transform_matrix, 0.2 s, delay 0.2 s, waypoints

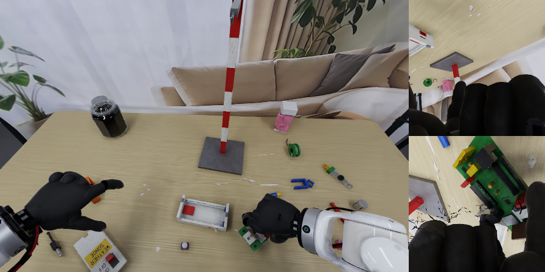R 329 -168 93, -6 7 -100, -74 -67 0, 55, tips -5 -111 211, 10 -176 203, -4 -128 129, 4 -129 100, 23 -132 101. L 342 232 195, 9 -41 -91, 95 -24 21, 69, tips -42 114 201, -25 202 197, -21 139 96, -6 135 87, 10 128 81. Camera 161 -12 621, 68 1 -74, 0 -100 -1
right matrix: 0.672 -0.738 -0.057 0.329 -0.735 -0.674 0.065 -0.168 -0.087 -0.002 -0.996 0.093; gripper: 0.055; thumb: -0.005 -0.111 0.211; index: 0.010 -0.176 0.203; middle: -0.004 -0.128 0.129; ring: 0.004 -0.129 0.100; little: 0.023 -0.132 0.101
left matrix: 0.306 0.947 0.095 0.342 0.879 -0.243 -0.411 0.232 -0.366 0.209 -0.907 0.195; gripper: 0.069; thumb: -0.042 0.114 0.201; index: -0.025 0.202 0.197; middle: -0.021 0.139 0.096; ring: -0.006 0.135 0.087; little: 0.010 0.128 0.081

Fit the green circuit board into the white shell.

right matrix: 0.441 -0.894 -0.082 0.349 -0.879 -0.448 0.165 -0.139 -0.184 -0.001 -0.983 0.113; gripper: 0.011
left matrix: 0.306 0.947 0.095 0.343 0.879 -0.242 -0.411 0.232 -0.366 0.209 -0.907 0.195; gripper: 0.073
